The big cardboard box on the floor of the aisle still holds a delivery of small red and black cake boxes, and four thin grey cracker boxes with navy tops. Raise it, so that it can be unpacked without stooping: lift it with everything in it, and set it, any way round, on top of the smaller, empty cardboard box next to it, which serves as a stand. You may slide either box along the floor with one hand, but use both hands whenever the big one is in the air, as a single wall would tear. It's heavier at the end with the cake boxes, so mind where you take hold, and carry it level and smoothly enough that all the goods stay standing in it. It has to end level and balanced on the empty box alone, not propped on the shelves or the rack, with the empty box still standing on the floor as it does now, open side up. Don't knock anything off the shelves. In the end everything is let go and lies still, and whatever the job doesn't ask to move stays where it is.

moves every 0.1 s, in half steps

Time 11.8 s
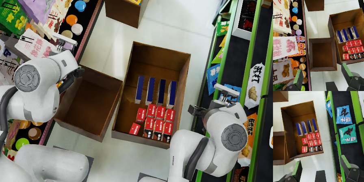C571 R583748311512589543596501472088e530700173 L451742353513587548596501473087e428701203

R503518507496500502500 L513518514495500503500
R506536513490500502500 L526538527490500502500
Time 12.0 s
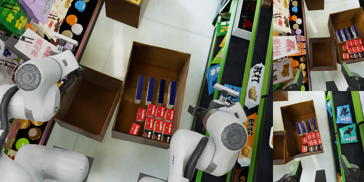C571 R583750312511590541596501471088e530698174 L452745354513588546596501472087e428698205

R509550520488500503500 L539552541486500504500
R510548522490500502500 L540550543488500503500
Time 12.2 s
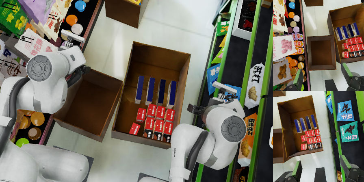C571 R584755314510592537596501471088e532694179 L456751358511590542596501472087e429692212

R507546519490500502500 L538546538488500503500
R504530514494500501500 L524528524492500502500
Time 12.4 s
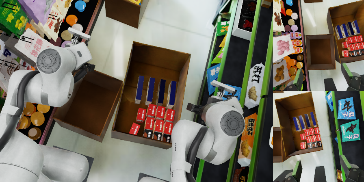C571 R585760315509594534596501471088e533690182 L460755362510592538596501472087e430687218

R507530514494500501500 L525530526492498502500
R506536513492498502500 L529538528490498502500
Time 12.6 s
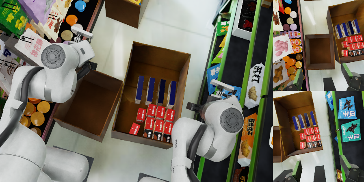C571 R585763316509594532596501471088e534688186 L462758363509593535596501473087e432683224

R508552516488498503500 L539556537486500502500
R508532516493500503500 L528536531492500502500
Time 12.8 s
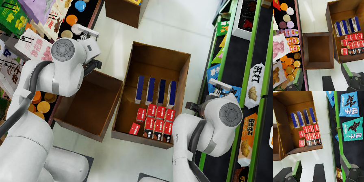C571 R586768318508596528596501472088e536685190 L465764367508595531596501473087e433679232

R507530514494500501500 L523528527494500501500
R503536512492500502500 L526536523492498502500
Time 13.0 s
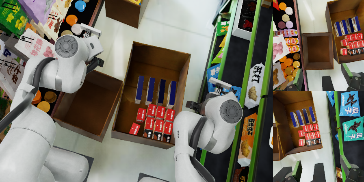C571 R586771319507596526596501472088e538682194 L467767369508595529596500473087e435677237

R505556515488498503500 L537558536486498504500
R508536516494500501500 L529538533492500502500
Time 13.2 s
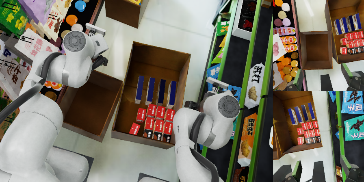C571 R587777320506597522596500472088e540680199 L471773373506597524596500473087e437675245

R507530514496498502500 L523532527494500501500
R504536509495498503500 L524538522492498502500
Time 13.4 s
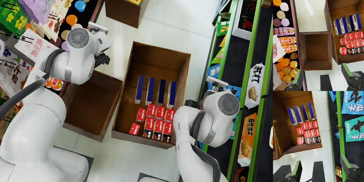C571 R587779321505598521596501472088e541678203 L472775374506597523596500473087e439674251

R506556513490498502500 L536560534488498503500
R505538515494500501500 L531540532492500502500
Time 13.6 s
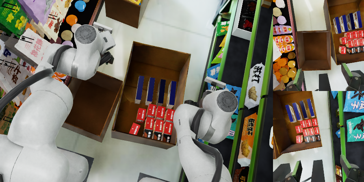C571 R588785322504598517596500473088e543676209 L476782378505598518596500474087e441673259

R504532514494500501500 L521532526495500503500
R504538509493500503500 L521536521495498503500
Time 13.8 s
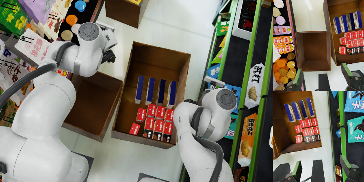C571 R588788323504599515596500473088e545675213 L478784380504599517596500474087e443673265

R506556513490498502500 L533560533490498502500
R505536515 L525542530492500502500
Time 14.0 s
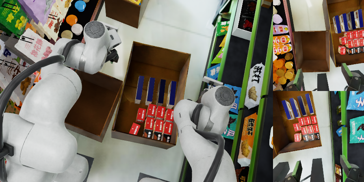C571 R589794324503599512596500473088e547674219 L481791383504599513597500474087e445673272

R503532512496498502500 L521534526494500501500
R503540507495498503500 L524538522495498503500
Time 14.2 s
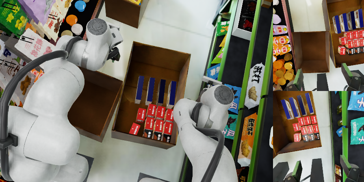C571 R589797324503599510596500474088e548673223 L483793385503599511597500474087e447674278

R505560511493498503500 L534562530490498502500
R504540514 L526544527495500503500
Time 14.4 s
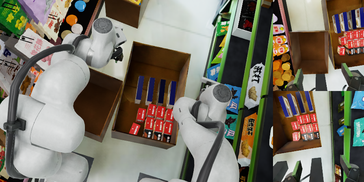C571 R590803325502600508597500474088e550673229 L486800388502600508597500475087e449676284

R502532510496500502500 L521534526496500502500
R503540505494498501500 L521538521495498503500
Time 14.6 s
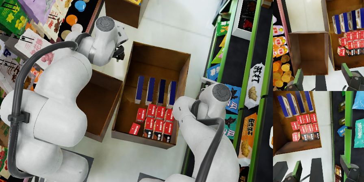C571 R590806326501600506597500474088e551673233 L488803390502600507597500475087e451678289

R504560509492498502500 L531564529492498502500
R504542514 L522546527
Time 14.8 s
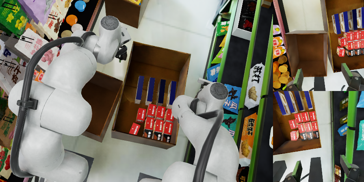C571 R590812326501600503597500475088e553674240 L491810393501600504597500475087e453681296

R502534510 L518536525496498502500
R502540504498498501500 L521540521
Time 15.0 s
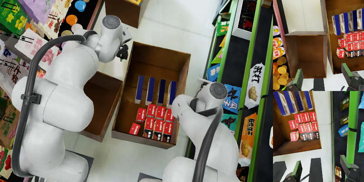C571 R590815327501600503597500475088e554674244 L492813394501600503597500476087e454683300

R503564505495498503500 L531564529495500503500
R504544509 L522548523
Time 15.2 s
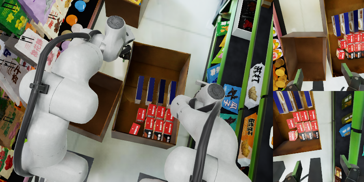C571 R591822327500600501597500476088e555675249 L496820397500600501597500476087e457687306

R505536511 L516536521498498501500
R502540504 L519540522
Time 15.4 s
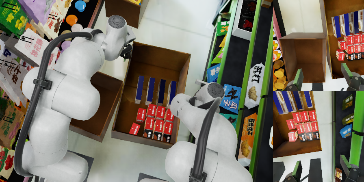C571 R591824328500600501597500476088e556677254 L497822399500600501597500477087e458689309

R501564502500498500500 L529566528496498502500
R503546505 L520550524
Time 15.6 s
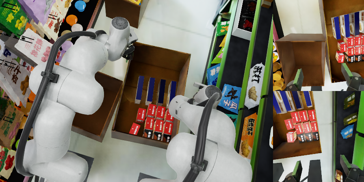C571 R591831328500600501597500476088e558679259 L500830401500600499597500477087e460694314

R502538508 L516540524
R502542504500498500500 L516542521
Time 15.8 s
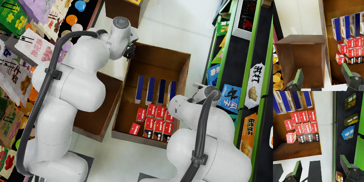C571 R591834328500600501597500476088e559680263 L501832403500600499597500477087e462697317

R501566502 L527568525
R503548505 L519552522
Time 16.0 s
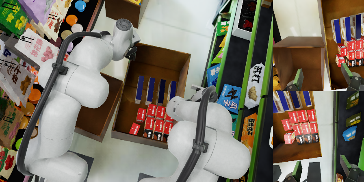C571 R591841328501600500597500477088e560683268 L504840405500600499597500477087e464702321

R501538506 L514540520
R501544502501498502500 L514542520502498499500
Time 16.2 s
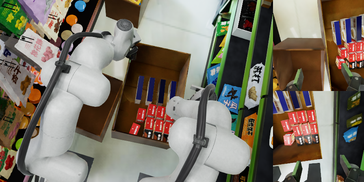C571 R591844328500600500597500477088e561685272 L505843407500600499597500477087e465705323

R500566500 L524570524
R504548503 L518554520
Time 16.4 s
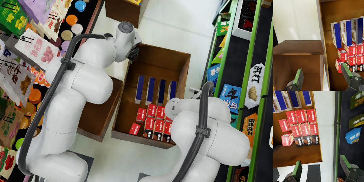C571 R592851327500600500597500478088e564689277 L507851409501600500598499478087e467710326

R502540504 L516542519
R497546499 L516542519
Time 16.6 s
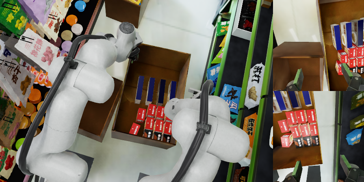C571 R591854327500600500597500478088e565692280 L509853411501600500598499478087e468714328

R500570496500498500500 L521570521499498503500
R501550502 L515554517
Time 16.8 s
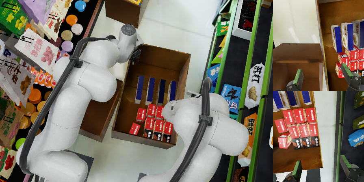C571 R591862327500600500598500478088e568696284 L511861412500600499598500479087e470720331

R502538504 L513542518
R497538499 L509538515
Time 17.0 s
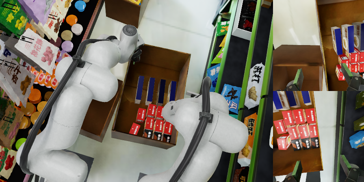C571 R591864327500600500598500478088e569699287 L512864414500600499598500479087e471724332

R499554494 L513556514
R501548497 L513552514
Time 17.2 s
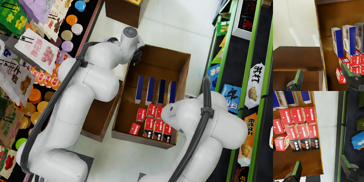C571 R591870326500600500598500478088e571703290 L513870415500600499598500479087e472729334

R499524503 L510526513
R498518501 L504516509
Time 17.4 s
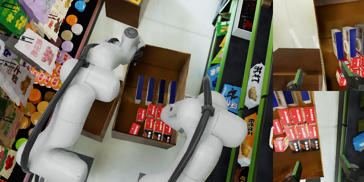C571 R591872326500600500598500478088e572706291 L514873416500600500598500479087e473732335

R500520500 L503520505
R500522500 L504522505
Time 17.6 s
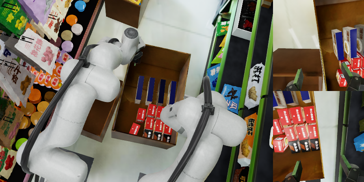C571 R591875325500600500598500478088e573707292 L514875416500600499598500479087e473734335

R501516502 L505518506
R498512501 L505514506
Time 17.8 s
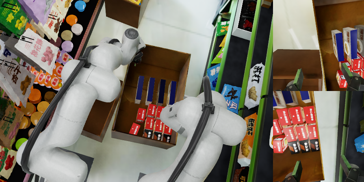C571 R591876325500600500598500478088e574709293 L515876417500600499598500479087e474736335

R500514500 L504514505
R500516500 L504518503
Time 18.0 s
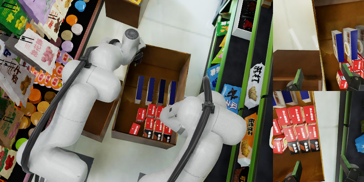C571 R591877325500600500598500478088e574710294 L515878417500600499598500479087e474737336

R501514502 L504514503
R501508502 L502506504
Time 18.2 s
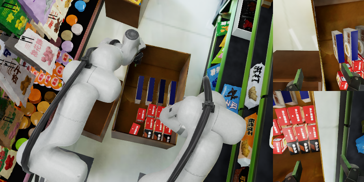C571 R591878325500600500598500478088e574711294 L515879417500600499598500479087e474738336

R501502502
hold
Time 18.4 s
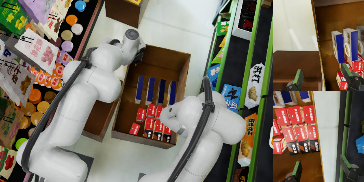C571 R591879325500600500598500478088e575711294 L515879417500600500598500479087e474739336

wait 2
R498520496502498499492 L502520508500498500491
R498538490500498500492 L504540518500498500491
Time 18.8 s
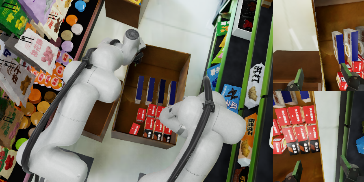C571 R591880324500600500598500479083e575713295 L515881418500600500598500479081e474741336

R498560486500500500475 L507560523500500500476
R501564488500500500482 L507564523500500500483
